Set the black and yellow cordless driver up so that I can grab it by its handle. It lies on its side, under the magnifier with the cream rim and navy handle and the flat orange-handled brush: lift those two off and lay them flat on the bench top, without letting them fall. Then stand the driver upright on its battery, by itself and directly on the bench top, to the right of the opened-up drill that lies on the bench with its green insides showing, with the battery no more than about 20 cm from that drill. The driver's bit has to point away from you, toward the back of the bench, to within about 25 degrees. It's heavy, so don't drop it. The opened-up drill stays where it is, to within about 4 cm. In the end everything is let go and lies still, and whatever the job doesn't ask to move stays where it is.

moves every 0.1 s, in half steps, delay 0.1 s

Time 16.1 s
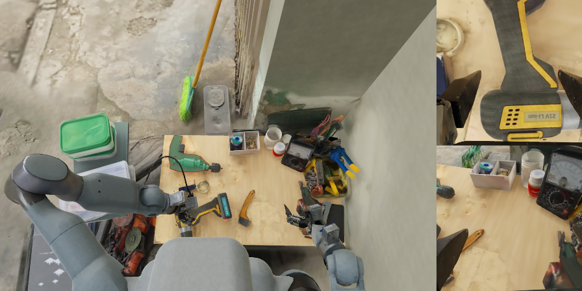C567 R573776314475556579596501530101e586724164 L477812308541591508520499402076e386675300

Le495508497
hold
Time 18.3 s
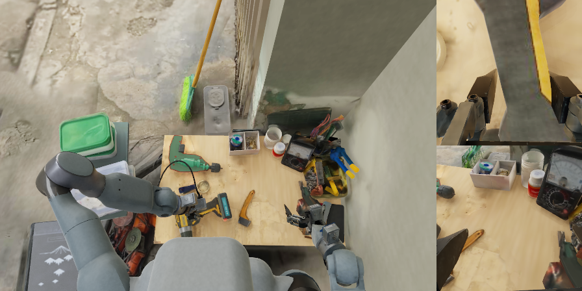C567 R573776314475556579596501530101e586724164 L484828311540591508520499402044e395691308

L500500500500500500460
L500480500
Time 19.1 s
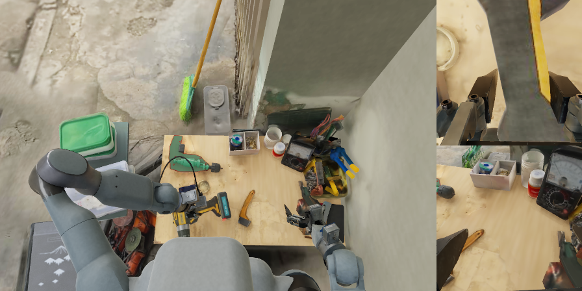C567 R573776314475556579596501530101e586724164 L483820311535593507520500402043e394684307

L510490499
L510490501
L510490501
L510490501
L510490501
L513482504500512502490
L517474506501526508490
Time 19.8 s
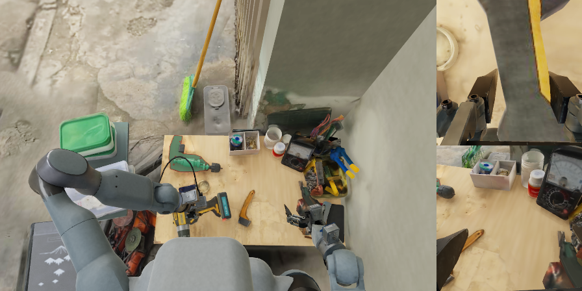C567 R573776314475556579596501530101e586724164 L483819310534594506518499402043e395683307

L523466517504542514490
L524462525506552517490
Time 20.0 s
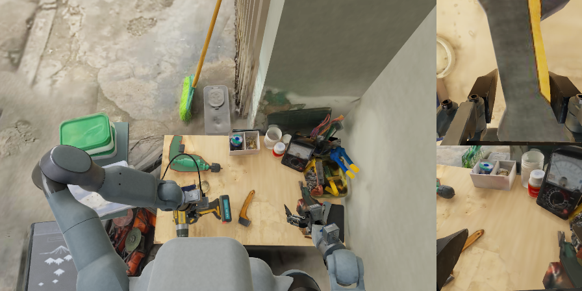C567 R573776314475556579596501530101e586724164 L484817310531595501507499400043e399679309

L526458531507556519490e611420531
L526458531505556522490e616424522
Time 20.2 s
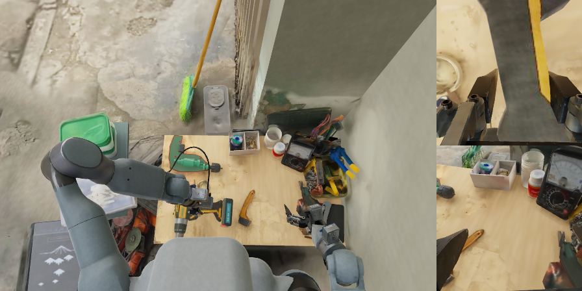C567 R573776314475556579596501530101e586724164 L486814311524597497487500401043e409672313

L525462533509556523490
L527462535513556520490
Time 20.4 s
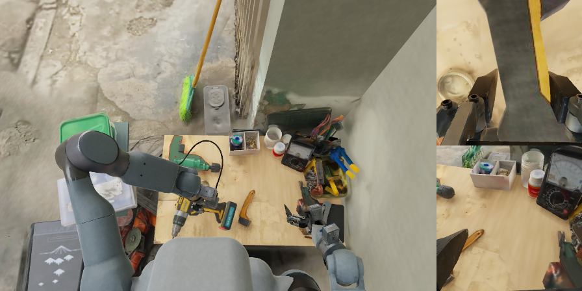C567 R573776314475556579596501530101e586724164 L488810313515599494467499406043e421665315

L533462534517556520490
L535462534521554519490e568472497
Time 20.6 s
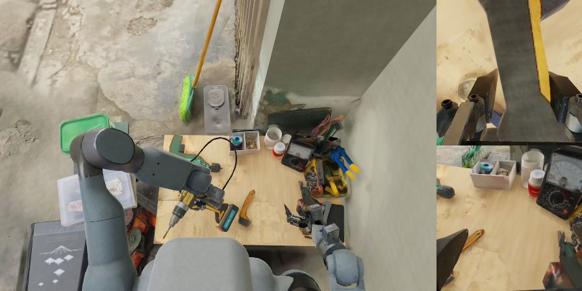C567 R573776314475556579596501530101e586724164 L491807315507600496448500415043e431660315

L537464533523554519490e556484496
L540466529521552517490
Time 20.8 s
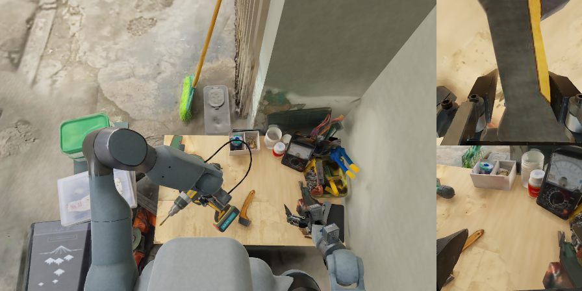C567 R573776314475556579596501530101e586724164 L493804318499600503431501427043e439657315

L542468526521554517490
L541468533523554517490e498546516
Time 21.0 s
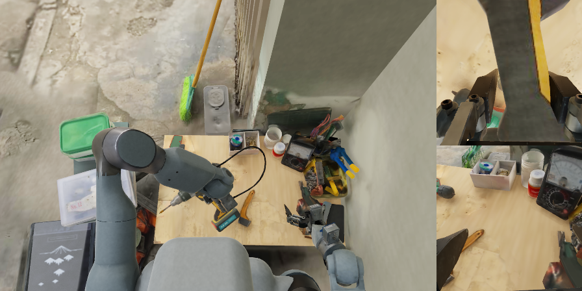C567 R573776314475556579596501530101e586724164 L497801321493599511418501443043e443658315

L547470530524552511490e492550517
L548472526525550505490
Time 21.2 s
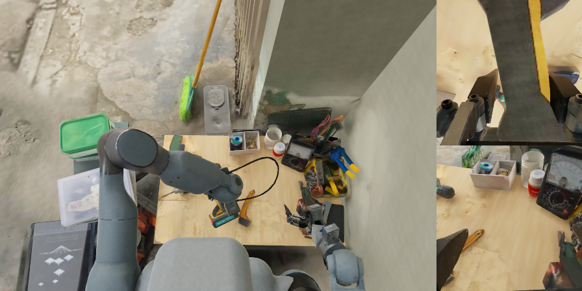C567 R573776314475556579596501530101e586724164 L500798324490597521408499461043e443662317

L544472528529550502490
L542474528531552502490e497518506
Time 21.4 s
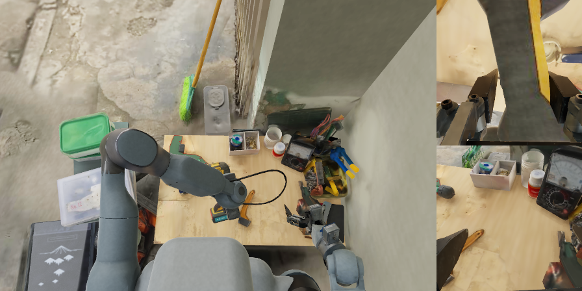C567 R573776314475556579596501530101e586724164 L505795328494594532402501478043e443665318

L544476528530552498490e493516505
L542476528530552498490
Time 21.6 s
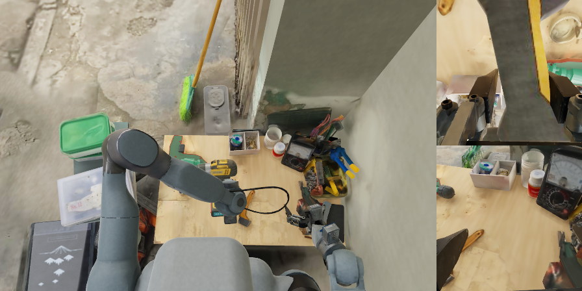C567 R573776314475556579596501530101e586724164 L510793331501590543400502498043e443666318

L537478533532552500490
L533476538534552499490e494494499
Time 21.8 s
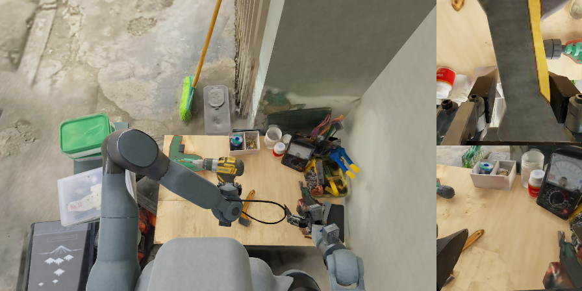C567 R573776314475556579596501530101e586724164 L514791333511585551402502518043e443666318

L533478538531552494490e474498500
L528480539529550488490
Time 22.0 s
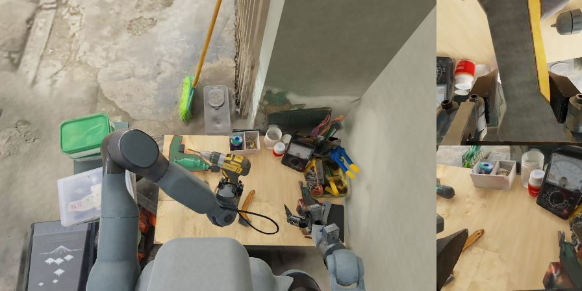C567 R573776314475556579596501530101e586724164 L518789337523578558407500537043e442666318

L522484541526550484490
L518482546526550480490e423512499
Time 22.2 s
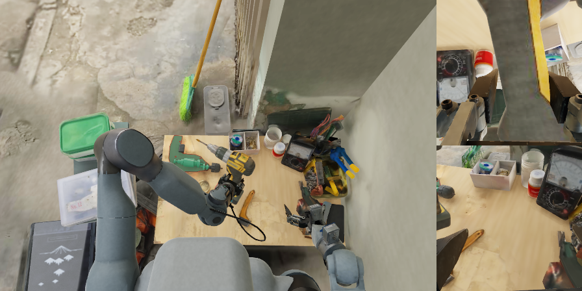C567 R573776314475556579596501530101e586724164 L522788339538572558416500554043e438666318

L515482550527550478490e405530499
L509488553525548478490
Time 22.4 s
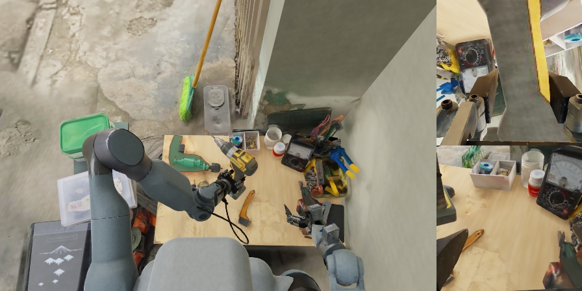C567 R573776314475556579596501530101e586724164 L525786342555563555429500570043e431667318

L507494550521548479490
L508492555521550477490e420556491
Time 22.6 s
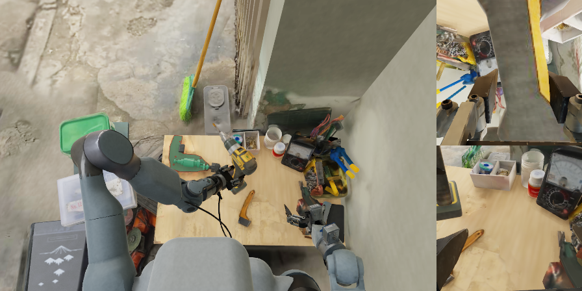C567 R573776314475556579596501530101e586724164 L526786345569555547444500583043e424670317

L496504557519550475490e414584490
L486514558515548474490
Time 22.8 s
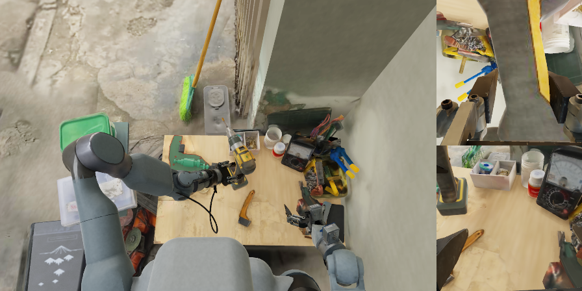C567 R573776314475556579596501530101e586724164 L527787347581547534462499593043e417676317

L485528555510530483490
L487536552509512491490e475584493
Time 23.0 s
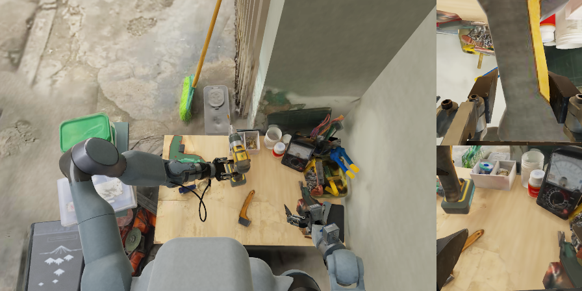C567 R573776314475556579596501530101e586724164 L525791350589541521478499597043e412685316

L496516533505502493490e475556491
L507490519503498492490
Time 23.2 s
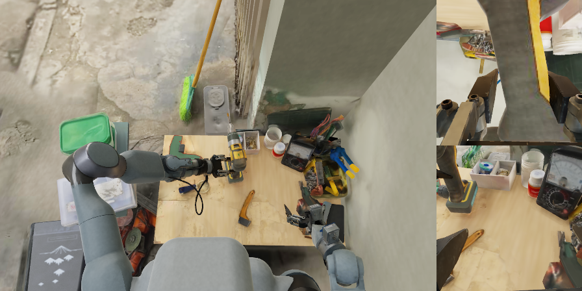C567 R573776314475556579596501530101e586724164 L523797353590540518481498598043e410691316

L512474516505498493490
L512472514505500493490
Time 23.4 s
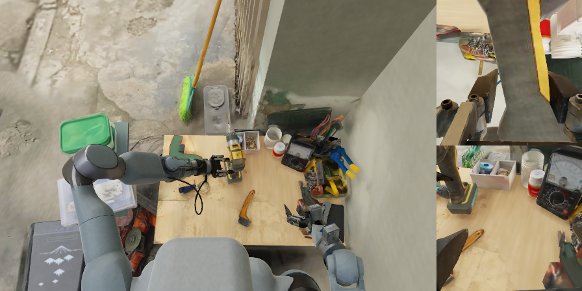C567 R573776314475556579596501530101e586724164 L522798354590539519481498598043e409694315

L512476511503500495490
L512476511503500495490
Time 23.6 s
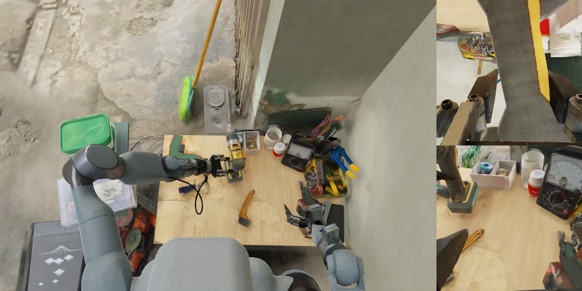C567 R573776314475556579596501530101e586724164 L523798354590539519481498598043e409694315

L512476511503500494490
L512476511503500494490
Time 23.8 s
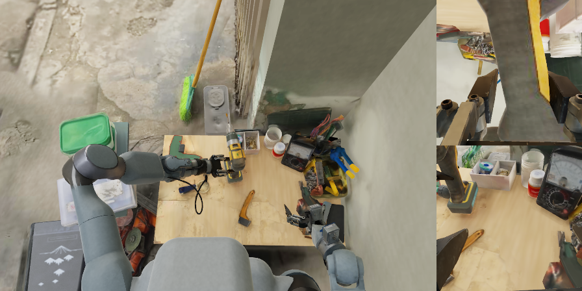C567 R573776314475556579596501530101e586724164 L523798354590539519481498598043e409694315

L512476511503500494490
L512486512
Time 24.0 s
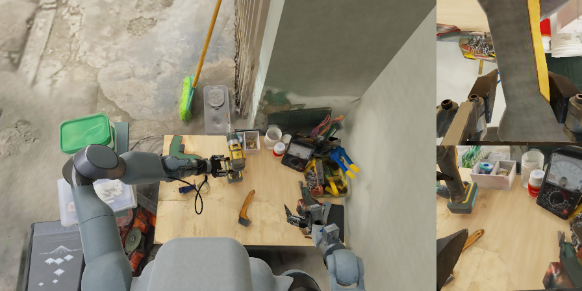C567 R573776314475556579596501530101e586724164 L523798354590539518481498598043e409694315

L512494511501498494490
L512502511e480536489
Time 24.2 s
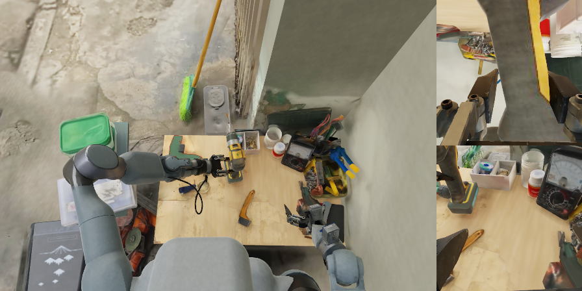C567 R573776314475556579596501530101e586724164 L523799354590539518481498598043e409695315

L512502511499500496490e474542485
L508500513
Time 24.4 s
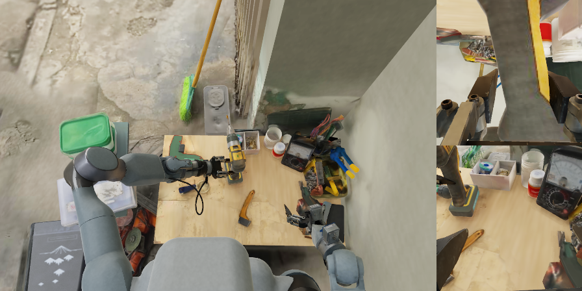C567 R573776314475556579596501530101e586724164 L523801353590539518481499598043e408698314

L508500515
L506500511
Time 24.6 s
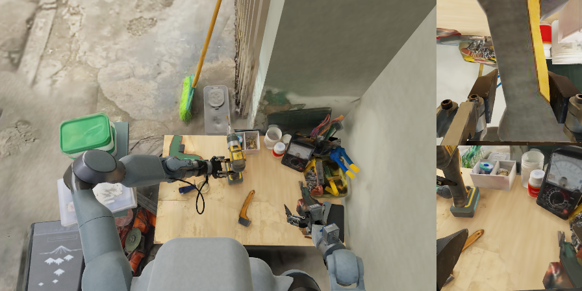C567 R573776314475556579596501530101e586724164 L523802354591539518481500598043e407701313

L505498507e491516493
L503498506e491514493
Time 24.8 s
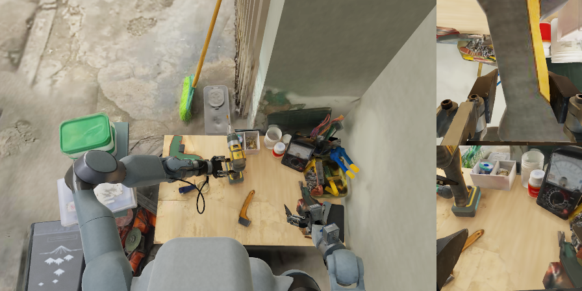C567 R573776314475556579596501530101e586724164 L524802355591538518481499598043e406702313

L501498506
L501498504
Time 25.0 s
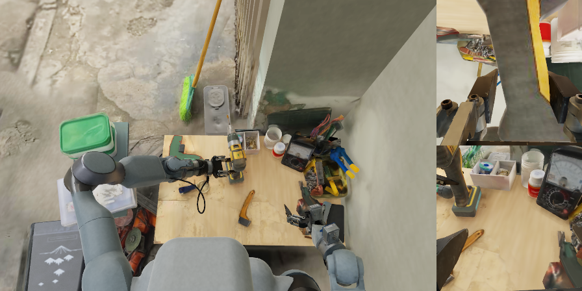C567 R573776314475556579596501530101e586724164 L524802355591538518481499598043e405704312

L501498504
L501498504
L501498504
L501498504
L501498504
L501498504500500498534
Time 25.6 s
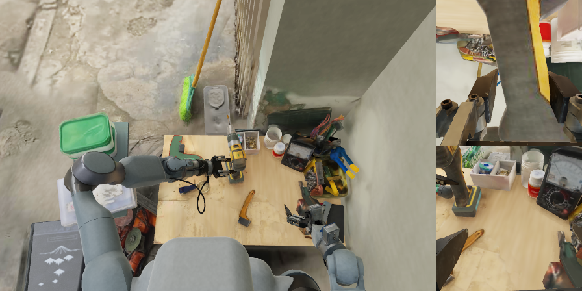C567 R573776314475556579596501530101e586724164 L524802355591538518481499598043e405704312

L501498504500500498534
L498500502498500500530
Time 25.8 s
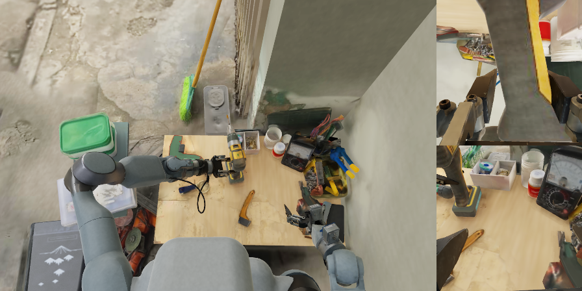C567 R573776314475556579596501530101e586724164 L524801355591537518481499598054e405704312

L497506494498500502513
L497506494
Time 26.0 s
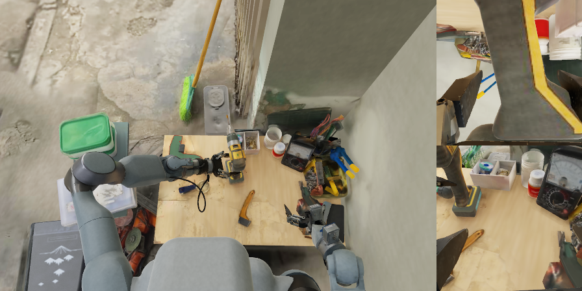C567 R573776314475556579596501530101e586724164 L524801356591536519480499598074e405704312

L499506492
L499508490
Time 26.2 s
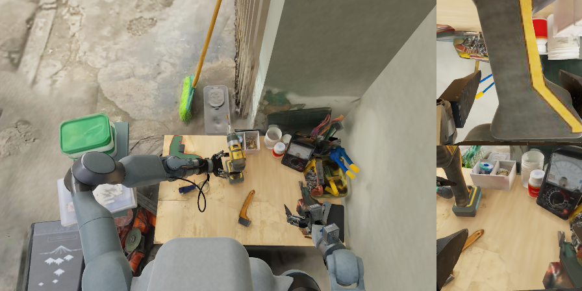C567 R573776314475556579596501530101e586724164 L524801356591537519480499598076e405704312

L499508490
L470496484497502506500
L443484480496502513500
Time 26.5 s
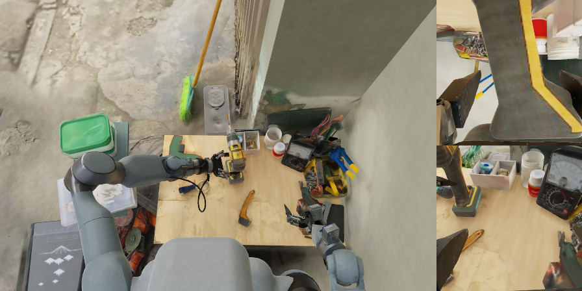C567 R573776314475556579596501530101e586724164 L524801356591537519480499598076e405703312

L425476482493494523500
L430474475490488532500e444418471
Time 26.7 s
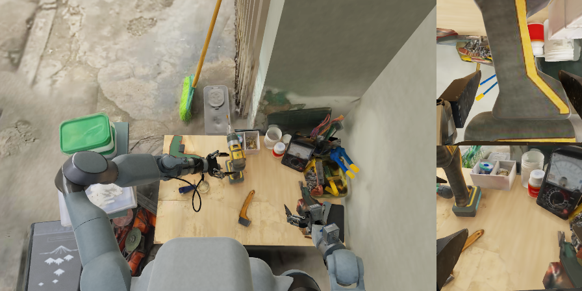C567 R573776314475556579596501530101e586724164 L517799356588543520479499598076e400697310

L448474471488488530500e456426474
L462476473489490526500
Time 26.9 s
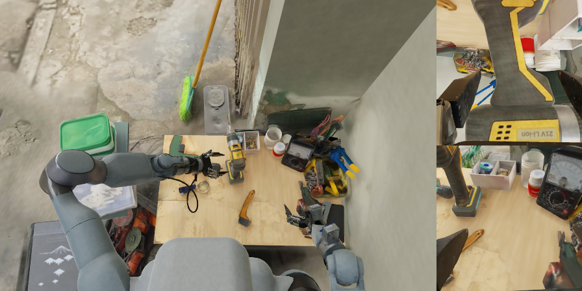C567 R573776314475556579596501530101e586724164 L510796355581554523474499596076e395689308

L483488480494494515500
L494498485
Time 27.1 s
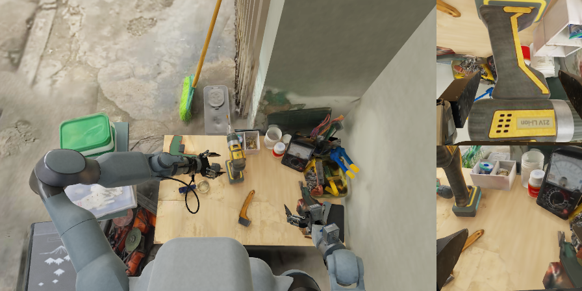C567 R573776314475556579596501530101e586724164 L507794354576560524470499596076e393684307

L496508486
L495508491
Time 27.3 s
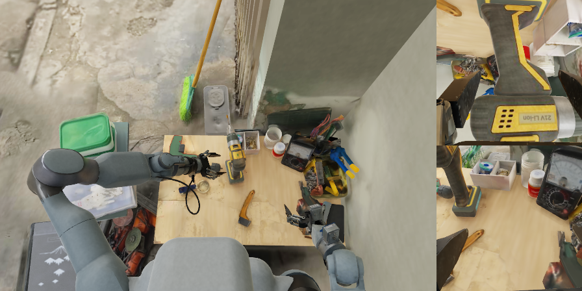C567 R573776314475556579596501530101e586724164 L507793353576561524470499595076e393683306

L495508491
L495506495
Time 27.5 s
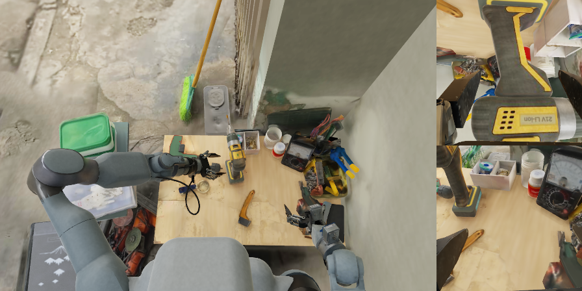C567 R573776314475556579596501530101e586724164 L507794352575561524470499595076e393683306

L497504496
L497502496
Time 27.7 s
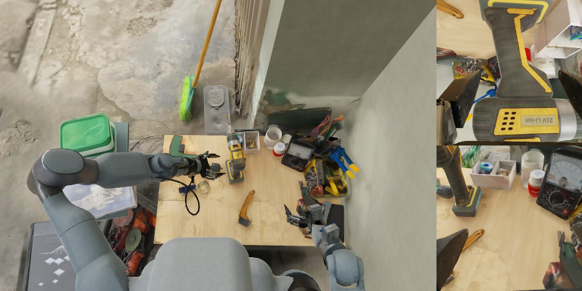C567 R573776314475556579596501530101e586724164 L507794352575561524470499595076e393683306

L497502496
L497504496
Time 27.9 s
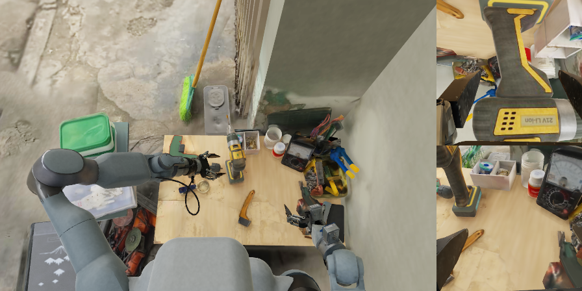C567 R573776314475556579596501530101e586724164 L507794352575561524470499595076e393683306

L498504498
L498504498
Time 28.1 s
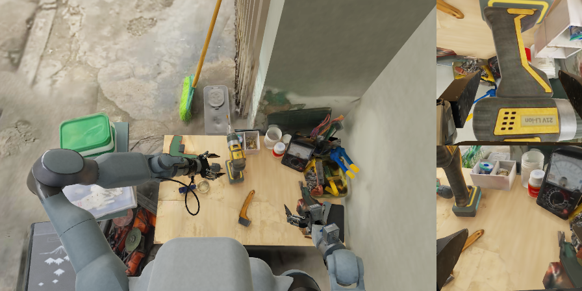C567 R573776314475556579596501530101e586724164 L506794352575561524470499595076e393683306

L498502498
L498502498
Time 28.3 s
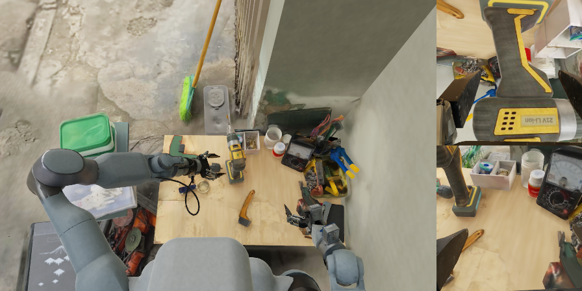C567 R573776314475556579596501530101e586724164 L506794352575561524470499595076e393683306

L498504498
L498504498
